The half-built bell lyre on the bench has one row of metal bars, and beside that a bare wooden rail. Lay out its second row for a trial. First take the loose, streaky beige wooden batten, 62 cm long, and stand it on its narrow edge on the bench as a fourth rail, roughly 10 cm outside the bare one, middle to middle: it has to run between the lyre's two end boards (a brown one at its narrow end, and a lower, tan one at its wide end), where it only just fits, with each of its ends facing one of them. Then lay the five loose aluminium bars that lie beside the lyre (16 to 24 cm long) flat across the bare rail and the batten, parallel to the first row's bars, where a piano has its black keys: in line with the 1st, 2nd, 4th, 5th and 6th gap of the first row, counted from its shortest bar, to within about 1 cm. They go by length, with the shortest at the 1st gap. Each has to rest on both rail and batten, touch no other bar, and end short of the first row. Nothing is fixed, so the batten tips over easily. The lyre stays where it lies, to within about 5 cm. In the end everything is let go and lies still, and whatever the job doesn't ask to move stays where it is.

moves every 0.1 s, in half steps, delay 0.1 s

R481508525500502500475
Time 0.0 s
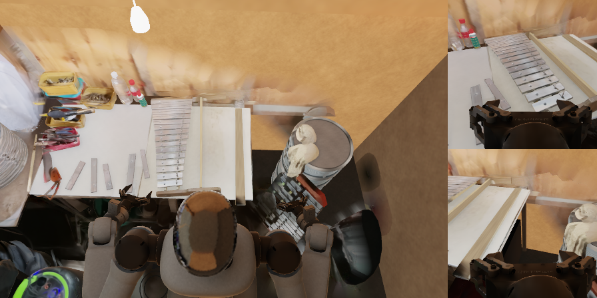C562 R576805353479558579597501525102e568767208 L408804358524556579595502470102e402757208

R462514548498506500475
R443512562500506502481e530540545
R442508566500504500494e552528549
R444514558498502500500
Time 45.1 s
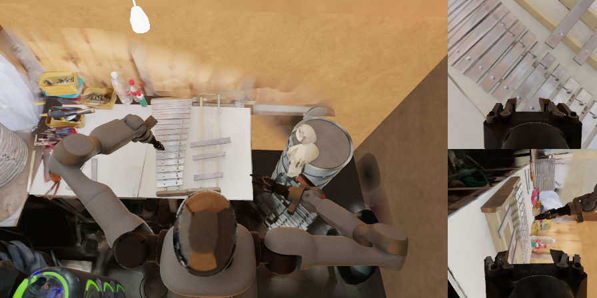C562 R535803369414525545477403510074e632723276 L417819417520596519575498434042e378689337

L364502455498460502500e458480441
L360500457497462504500
L360502453495460503500
L360502457497460504500
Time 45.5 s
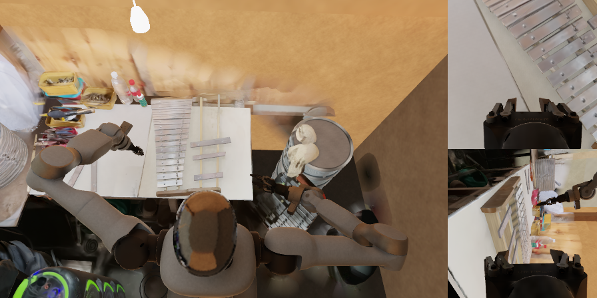C562 R535803369414525545477403510074e632723276 L390819408513597522590497458042e368687325

L359500459498460502500e473494450
L357502458498458502500e483490460
L353500459497460504500
L353500457497460504500
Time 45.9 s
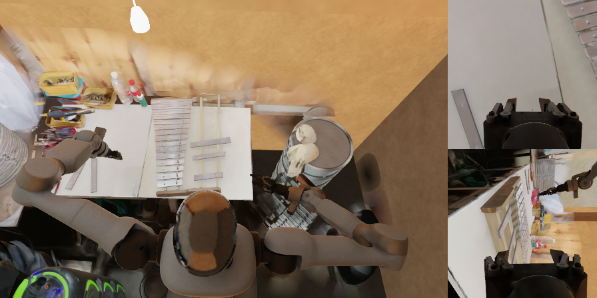C562 R535803369414525545477403510074e632723276 L362820400506597522599497485042e362687315

L355502460497458504500
L355502460497458504500e496502491
L380536467499468504500e504512521
L403568475499476506500
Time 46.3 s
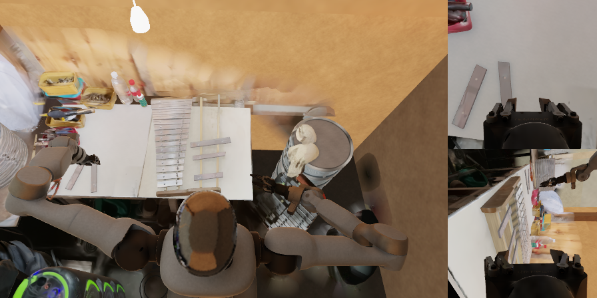C562 R535803369414525545477403510074e632723276 L335821393499598522599498514042e358690310

L449578478497488504500
L477564493
L495534503e516510536
L498510502e513496525
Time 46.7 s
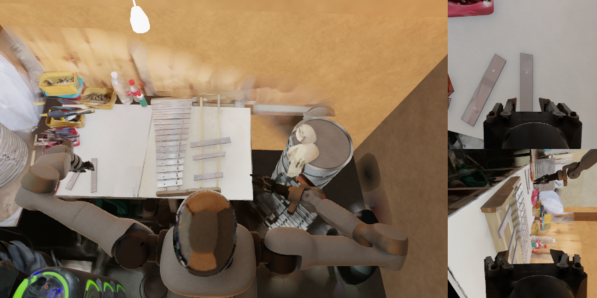C562 R535803369414525545477403510074e632723276 L327835389496598521598499522042e359697316

L496498499
L497500495
hold
hold
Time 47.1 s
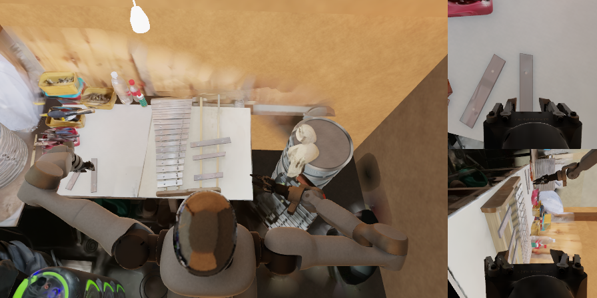C562 R535803369414525545477403510074e632723276 L326835390495598521598500521042e361697319

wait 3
L500534500500500500512
L498568500500500500512
L499566496498500500508
L498542502
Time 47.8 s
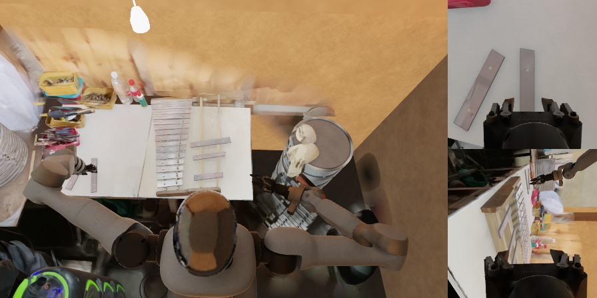C562 R535803369414525545477403510074e632723276 L326843389495598520598500521052e361701322

L500516508e514512523
L501504504e509502516
hold
hold
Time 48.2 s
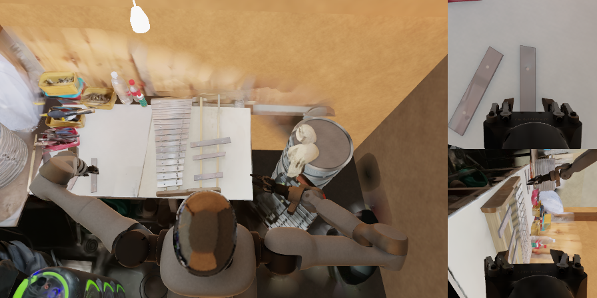C562 R535803369414525545477403510074e632723276 L326847389495598520598500521053e363704325

hold
hold
L500500502500500500460
L500500502500500500460
L502500500500500500460
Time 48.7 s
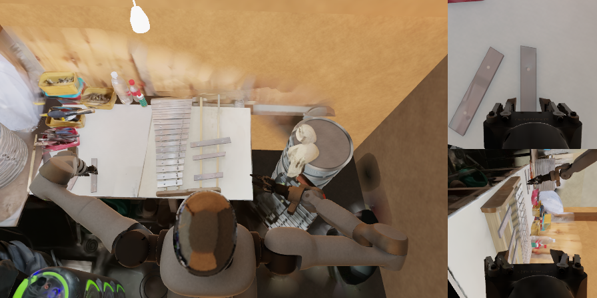C562 R535803369414525545477403510074e632723276 L325847389495598521598500521036e363704325

L502502500500500500471
L502502500500500500471
L500500500500500500471
L500466500
L500434500
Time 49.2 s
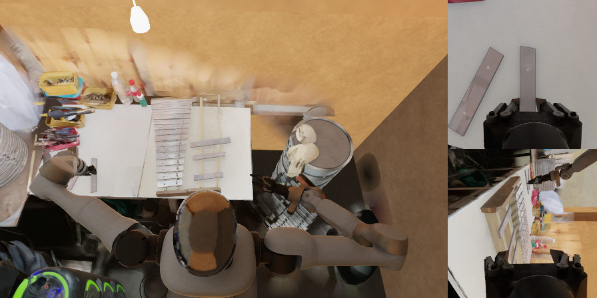C562 R535803369414525545477403510074e632723276 L326846389495598520598500521030e363702324

L505394505
L512376500500502498490
L559400513502516498490e521412484
L600436521503528496490e540420512
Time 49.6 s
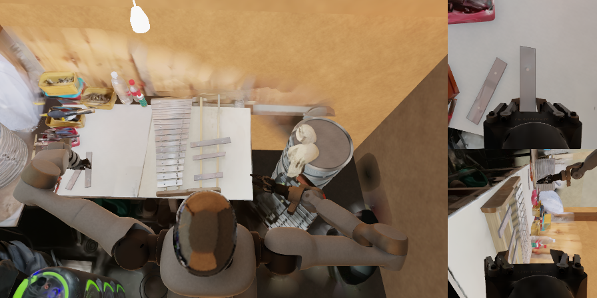C562 R535803369414525545477403510074e632723276 L327825391495598521598501519030e362689317

L634474522499538496490
L634496522500540498490
L644504526501540496490
L643500528503540496490
